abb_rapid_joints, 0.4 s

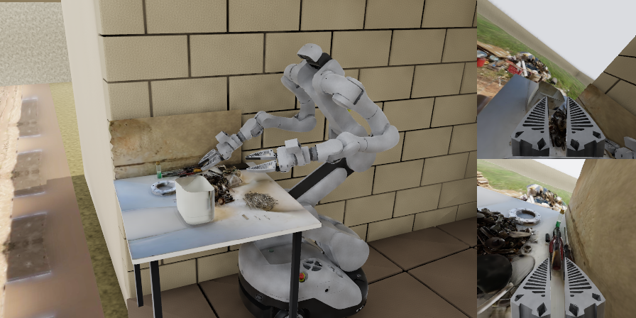R joints -87 -13 2 -145 -5 -55 -2, 450 -310 40, 80 -14 -58, 4 -96 29, 34. L joints 104 -3 -33 -154 -53 39 -22, 399 223 233, 92 -36 -17, -21 -80 56, 48. Camera 987 1681 827, -33 -88 -34, -94 35 0
T_ROB_R: MoveAbsJ [-87.0,-12.7,2.1,-144.5,-4.5,-55.1,-2.1], vmax, fine, tool0;
T_ROB_R: g_MoveTo 34.1;
T_ROB_L: MoveAbsJ [103.8,-2.7,-32.9,-153.9,-53.3,38.9,-21.8], vmax, fine, tool0;
T_ROB_L: g_MoveTo 47.6;

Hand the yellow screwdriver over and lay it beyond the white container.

T_ROB_R: MoveAbsJ [-85.7,-12.7,1.8,-141.4,-4.6,-54.0,-2.3], vmax, fine, tool0;
T_ROB_R: g_MoveTo 0.0;
T_ROB_L: g_MoveTo 48.2;
